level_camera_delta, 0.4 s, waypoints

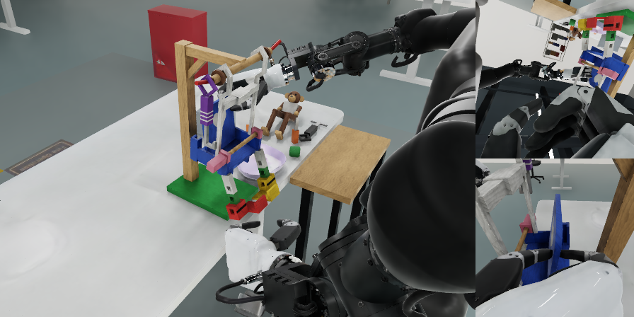R -16 463 911, -49 35 -80, -86 -1 52, 7, tips -4 116 200, -6 147 204, -16 119 142, -33 122 143, -50 129 144. L 53 476 536, 30 5 95, -92 30 27, 29, tips 40 106 199, 44 159 203, 41 120 137, 59 124 134, 77 131 132. Camera 686, 1 55 84, 100 -1 0

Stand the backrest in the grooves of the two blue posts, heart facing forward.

R500499500500500500529t500490503i500508504 L500499501500500500507t500501500i500499500
